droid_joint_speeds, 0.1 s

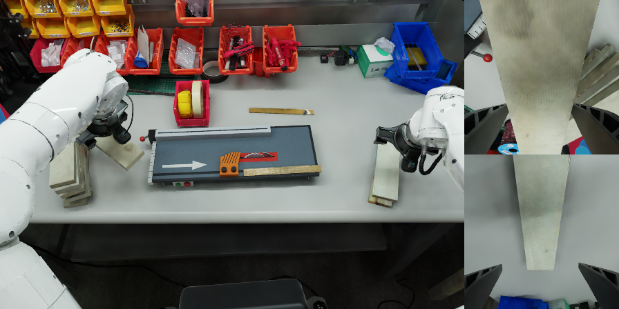R joints -7 -16 20 -93 -31 -52 74, 515 -434 108, 42 -15 -89, 34 94 0, 81. L joints -48 -64 63 -74 -21 -16 -64, 570 330 156, 27 31 -91, -75 66 0, 61. Camera -19 0 874, 57 0 -82, -5 -100 -4

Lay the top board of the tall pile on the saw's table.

[0.00, 0.00, 0.00, 0.00, 0.00, 0.00, 0.00, 0.00, 0.23, -0.51, -0.20, 0.31, -0.55, 0.73, -0.46, 0.76]
